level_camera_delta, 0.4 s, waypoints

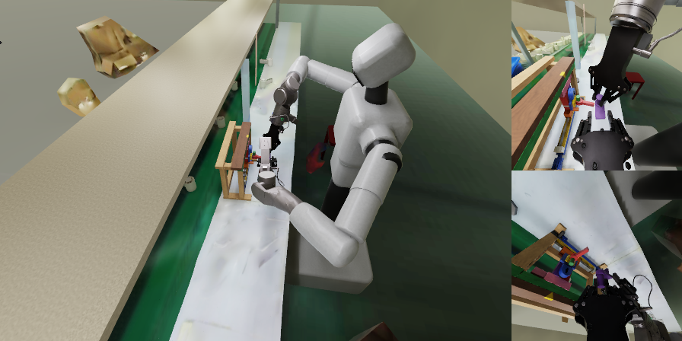R 58 698 827, -26 95 -18, 67 4 -75, 16. L 57 721 792, 10 35 93, 99 -8 -7, 38. Camera 906, 0 71 70, 100 0 0

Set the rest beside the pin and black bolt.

R500500500500500500484 L502505506499500499496
